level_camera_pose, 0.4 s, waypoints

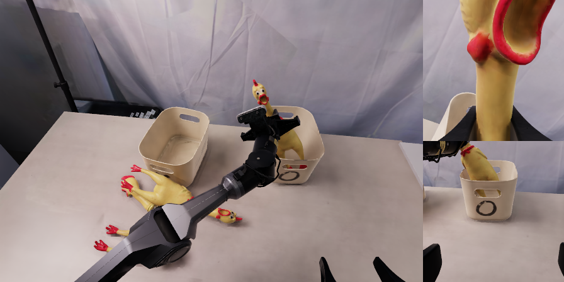R 276 535 165, 1 23 97, 100 -2 -1, 100. L 175 494 566, 27 12 95, 82 -55 -16, 22. Camera 727, 0 73 68, 100 0 0
R569634291501523597600498499100 L544624392527512595582445484022

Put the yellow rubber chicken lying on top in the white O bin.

L544623392527512595582445484058
